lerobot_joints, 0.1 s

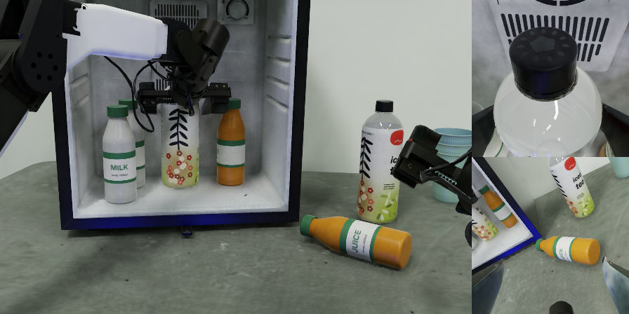R joints 5 10 13 -16 -11 28, 234 -247 175, 93 27 -26, 12 -86 -50, 85. L joints -26 132 125 -33 -43 -29, 594 154 194, 77 38 -51, 42 -91 -3, 87. Camera -339 -108 346, 96 15 -25, 16 -99 0
{"right_j1.pos": 5.3, "right_j2.pos": 9.7, "right_j3.pos": 12.9, "right_j4.pos": -15.7, "right_j5.pos": -11.0, "right_j6.pos": 28.4, "right_grip.pos": 96, "left_j1.pos": -25.6, "left_j2.pos": 131.8, "left_j3.pos": 124.6, "left_j4.pos": -33.4, "left_j5.pos": -42.5, "left_j6.pos": -28.8, "left_grip.pos": 99}

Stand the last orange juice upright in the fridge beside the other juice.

{"right_j1.pos": 5.0, "right_j2.pos": 23.5, "right_j3.pos": 18.8, "right_j4.pos": -15.2, "right_j5.pos": -14.4, "right_j6.pos": 20.0, "right_grip.pos": 89, "left_j1.pos": -28.8, "left_j2.pos": 126.1, "left_j3.pos": 117.2, "left_j4.pos": -33.0, "left_j5.pos": -44.8, "left_j6.pos": -31.7, "left_grip.pos": 100}
